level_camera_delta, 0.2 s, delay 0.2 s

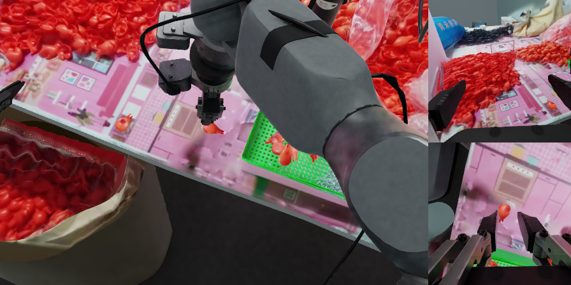R -12 903 396, -7 100 -2, 2 3 100, 28. L -308 780 426, 62 26 74, 77 -3 -64, 100. Camera 959, 0 93 36, 100 0 0

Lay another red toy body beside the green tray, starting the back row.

R512504499495509501501
